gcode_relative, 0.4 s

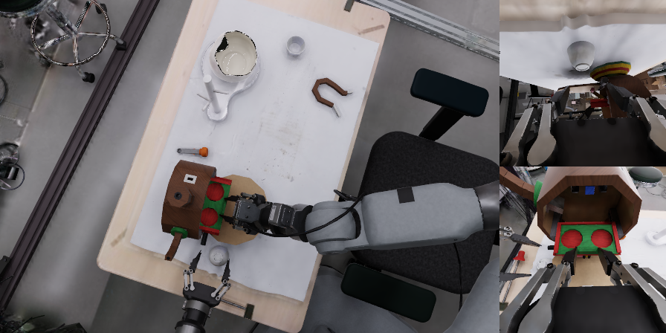R 455 -216 126, 65 30 -70, 43 -90 0, 41. L 401 -100 75, 32 -79 -53, 93 36 3, 69. Camera 399 -233 1037, 8 -11 -99, -78 -62 1

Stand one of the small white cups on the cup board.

T1 G91 G1 X0.0 Y0.0 Z0.0 A0.0 B0.0 C0.0 S41.7
T2 G91 G1 X-12.7 Y16.8 Z-20.1 A1.9 B1.4 C-1.4 S70.1
